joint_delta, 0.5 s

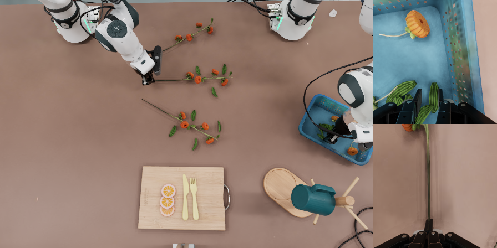R joints 28 19 22 -149 -2 177 -39, 275 -143 17, 1 19 -98, 100 -2 0, 1. L joints -6 27 13 -127 -20 156 -25, 552 602 26, 6 -5 -100, 74 -67 7, 29. Camera 862 41 1059, -34 -2 -94, 0 100 -2

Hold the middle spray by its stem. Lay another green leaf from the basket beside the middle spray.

R500500500500500500500499 L512516488509468513526501
